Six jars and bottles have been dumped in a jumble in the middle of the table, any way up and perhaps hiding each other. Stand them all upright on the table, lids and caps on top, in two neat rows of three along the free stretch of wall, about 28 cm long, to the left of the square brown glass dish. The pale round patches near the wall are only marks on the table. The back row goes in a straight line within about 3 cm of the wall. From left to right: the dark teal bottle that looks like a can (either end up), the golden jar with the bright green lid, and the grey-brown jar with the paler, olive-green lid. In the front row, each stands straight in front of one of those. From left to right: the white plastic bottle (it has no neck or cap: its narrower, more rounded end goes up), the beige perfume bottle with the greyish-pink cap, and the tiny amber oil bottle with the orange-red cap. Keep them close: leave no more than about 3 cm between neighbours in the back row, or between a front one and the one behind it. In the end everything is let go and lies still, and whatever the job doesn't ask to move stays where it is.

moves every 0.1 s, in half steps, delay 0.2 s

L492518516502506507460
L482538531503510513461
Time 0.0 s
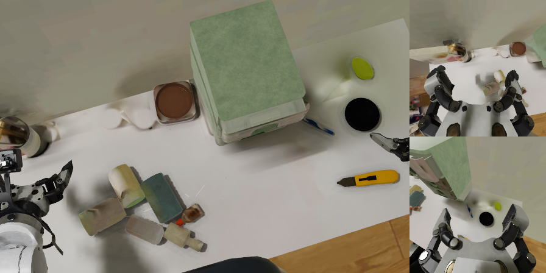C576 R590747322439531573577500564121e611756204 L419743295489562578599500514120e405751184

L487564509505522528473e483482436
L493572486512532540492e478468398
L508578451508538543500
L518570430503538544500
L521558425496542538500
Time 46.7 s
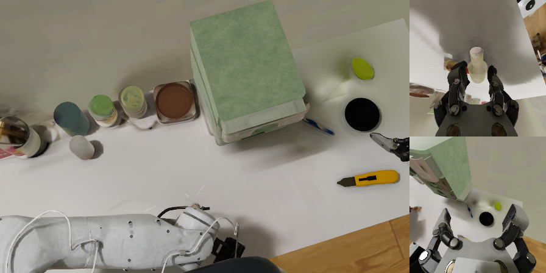C576 R590747322439531573577500564121e611756204 L487802262491599507450501413041e425699251

L498502500500500500462
L498502500500500500462
L499500498
L499500498
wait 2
L500474500
L500446500
L481428534513504489490
L459428564524506479490
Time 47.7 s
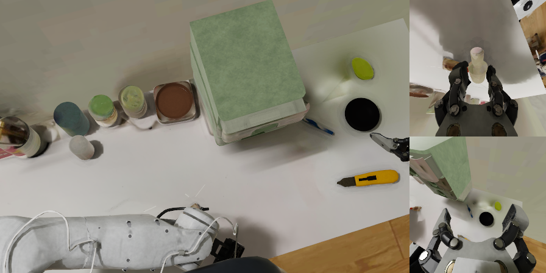C576 R590747322439531573577500564121e611756204 L487799261490599506451500413038e422698249

L446452567532490471490
L451474562538476464490
L461490542534466463490
L467494531530460464490e427548422
L472498528530462464490e441554425
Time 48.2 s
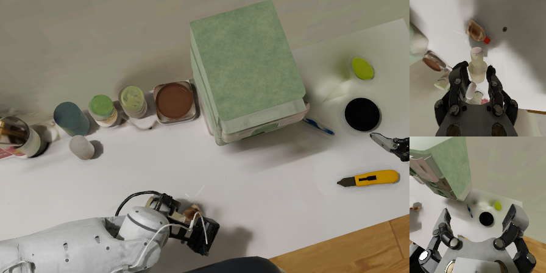C576 R590747322439531573577500564121e611756204 L477787277511594533463535414038e402694236

L472498530530462462490
L472500528530462462490
L470502528530462464490
L470502528530464464490
L470502529532464463490
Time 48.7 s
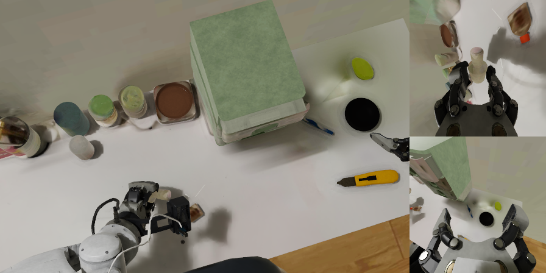C576 R590747322439531573577500564121e611756204 L470785287522572566510565425038e389705218

L467504533530462462490
L467508531528464462490
L466502535527464459490e511566472
L468504535525464459490e516574469
L467504539524464454490
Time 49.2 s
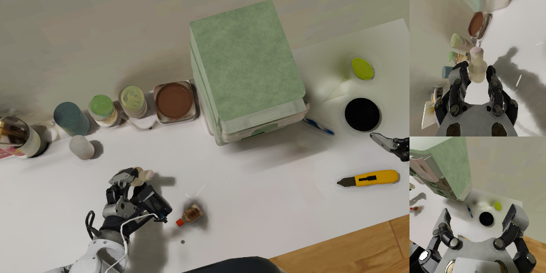C576 R590747322439531573577500564121e611756204 L461783296516542589556571457038e388718209

L468506537521466452490
L465504541519470451490
L467504541517472449490e541584444
L464508543514476446490e546582440
L461514540510480443490
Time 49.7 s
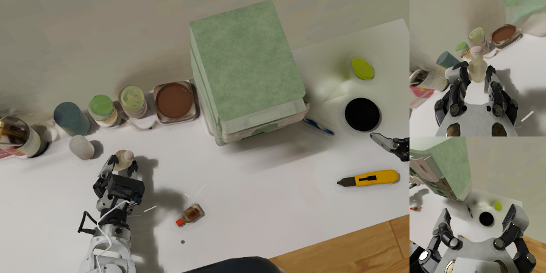C576 R590747322439531573577500564121e611756204 L453783306502519598590543490038e393735202

L460520545507486454490
L467528549507492465490
L478528540504494483490
L489528526
L499512514
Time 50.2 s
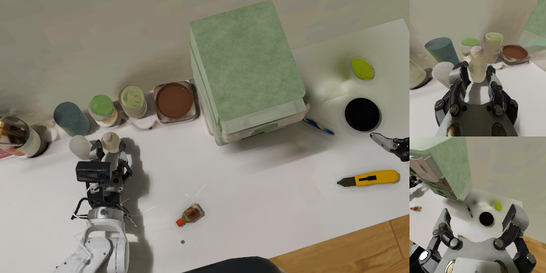C576 R590747322439531573577500564121e611756204 L445788317497512599600504503038e403749195

L498500508
L499494506
L499492506
L499492504
L499492504
L499494504
L500496502
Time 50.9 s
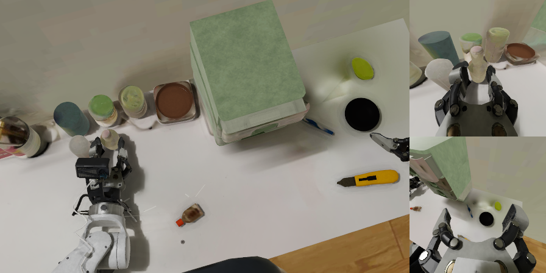C576 R590747322439531573577500564121e611756204 L444792319496513599600504504038e406751196

hold
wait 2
L500504500
L500508498
L500512498
L501516496
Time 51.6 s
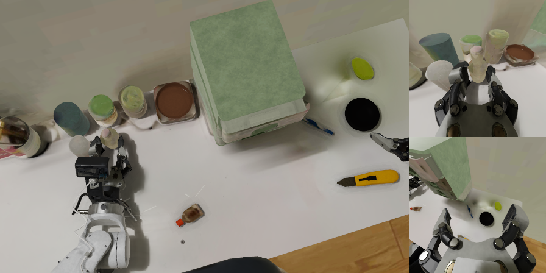C576 R590747322439531573577500564121e611756204 L444791319496512599600503504038e406751197

L500514498
L499514498
L499512498
L500512498
L500512498
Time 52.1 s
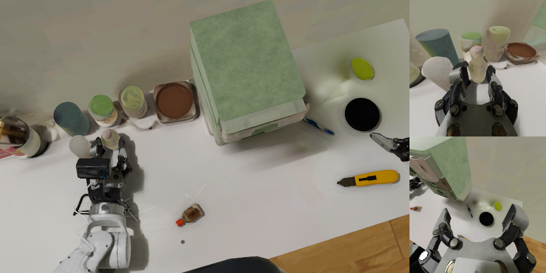C576 R590747322439531573577500564121e611756204 L444793319496512599600503504038e407752197

L500512498
L500512498
L500500500
L500500500500500500490
hold
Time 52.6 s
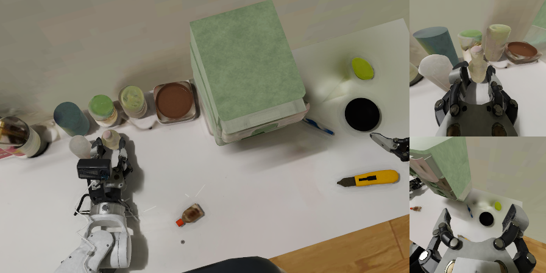C576 R590747322439531573577500564121e611756204 L445794319496511599600503504038e408752197

L498504500
hold
hold
L500502500500500500514
L500502500500500500511
L500502500500500500509
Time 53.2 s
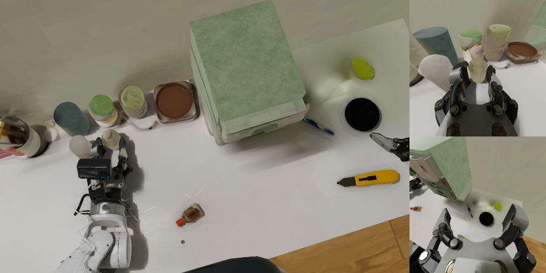C576 R590747322439531573577500564121e611756204 L445794319496511599600503504038e407752197

hold
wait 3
L499476487
L500452475
L516446463495506519500
L530452454488512538500
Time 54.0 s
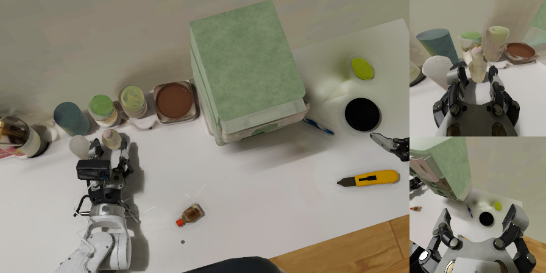C576 R590747322439531573577500564121e611756204 L445791318495511599600503504048e406751196

L535466461486516548507
L530478472485518552507e466456518
L526486480486522554500e473460518
L521490481486522554500
L519490482487524552500
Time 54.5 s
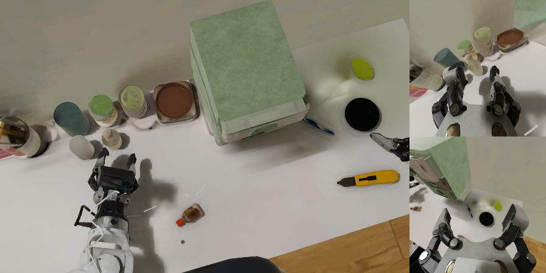C576 R590747322439531573577500564121e611756204 L452784309501522598591541490054e396740197

L521490483487526552500
L520492485489528553500e486470515
L520492485491528551500e489474512
L517492482492528549500
L521492483491532551500
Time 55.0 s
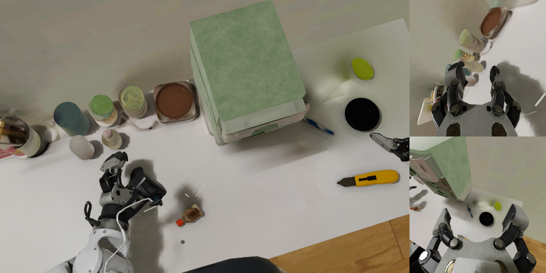C576 R590747322439531573577500564121e611756204 L458784304509536593555576465054e391730203

L520492485492534549500
L520492485494534548500
L518494484496536548500
L521494483495538546500
L520494485495540544500
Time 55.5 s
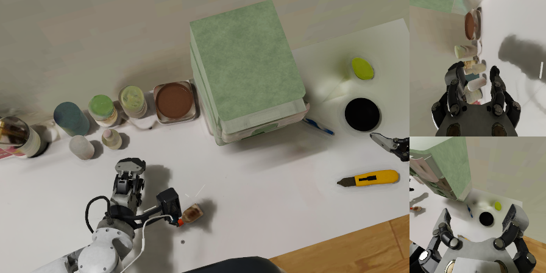C576 R590747322439531573577500564121e611756204 L464784299517550585502586449054e389723208

L522492485497540543500
L522494485497542543500e499476518
L525494484498544541500
L523494483498544539500
L523494483498546539500
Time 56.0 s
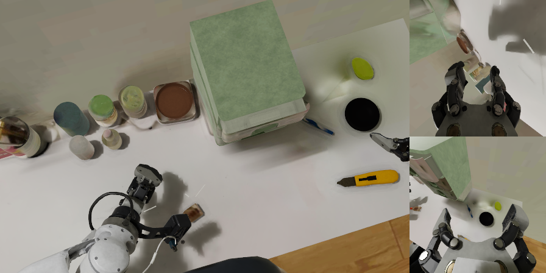C576 R590747322439531573577500564121e611756204 L469785293524562575449574455054e388715213

L522496485501548537500
L522496485501548537500
L521496483499550535500
L522494485502552533500
L516496485502550532500
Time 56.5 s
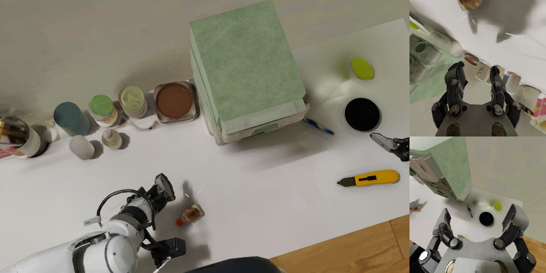C576 R590747322439531573577500564121e611756204 L474785288531573561414549485054e390705220

L518498486502552532500
L518496488505554530500
L518496488505554528500
L516498485504554526500
L516498485504556524500
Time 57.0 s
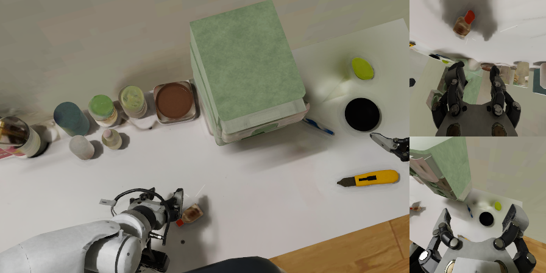C576 R590747322439531573577500564121e611756204 L479785283536581546408523531054e396689230

L518498486505554522500
L520498485505552520500
L523496481504546516500e556442524
L523498481505538514500e560444523
L521498483504526509500
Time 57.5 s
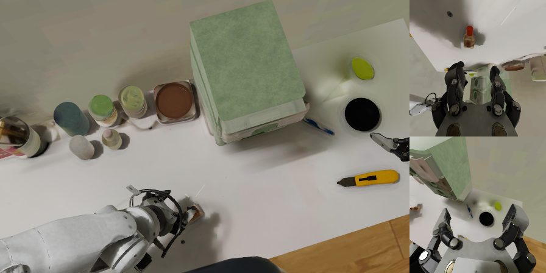C576 R590747322439531573577500564121e611756204 L485784278539587530432506573054e406676236

L521498483501514504500
L513498489502506500500e525482506
L505498495e519484505
hold
hold
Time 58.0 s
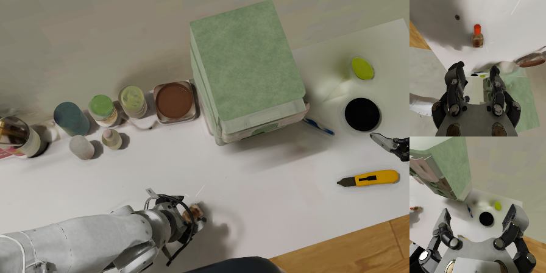C576 R590747322439531573577500564121e611756204 L489784275539588526444501583054e416669240

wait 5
L500520498
L502542500
L498560500498500501500e535524532
L498566500e545526534
L496560501
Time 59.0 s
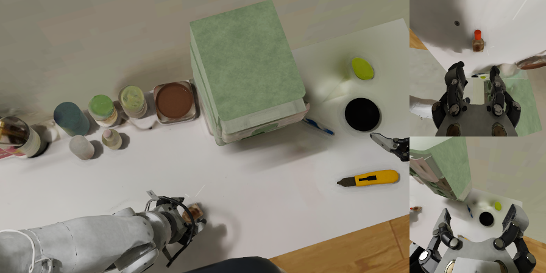C576 R590747322439531573577500564121e611756204 L490789274540588525445501583054e418671242

L496554501
L498544501
L498538500e535514517
L498526501e539502516
L496518501
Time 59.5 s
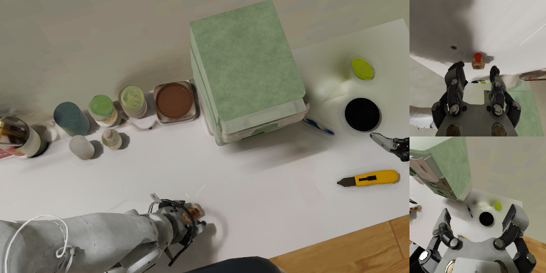C576 R590747322439531573577500564121e611756204 L490802274540588525445502583054e425678248

L497508503501498502460
L500504502500498502460
L500502502500500500460
L500500500500500500470
L500500500500500500470
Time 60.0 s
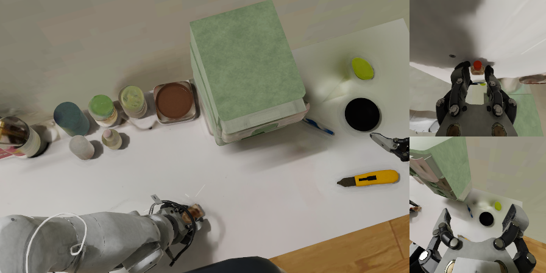C576 R590747322439531573577500564121e611756204 L489805274539589525444501583030e429678250

L500500500500500500470
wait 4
L500472500
L500444502
L493436521497476495490
L483442533492452490490
L483462533493442486490
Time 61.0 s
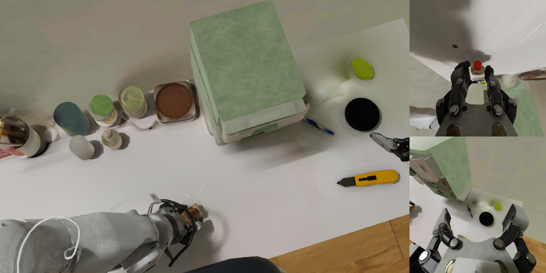C576 R590747322439531573577500564121e611756204 L489799274538589525441502581030e427674248

L486476531494440484490
L490488522492442482490e459528490
L492490525493442480490e461534490
L490492522493442480490
L490492524495442478490
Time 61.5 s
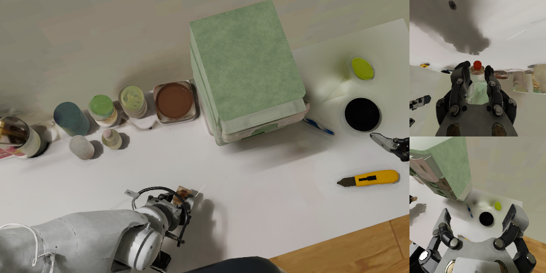C576 R590747322439531573577500564121e611756204 L485792282532587538409517539030e416677243

L490494522496442476490
L490496522496442476490
L490496522496444474490
L488496524497444472490
L485496525499444473490
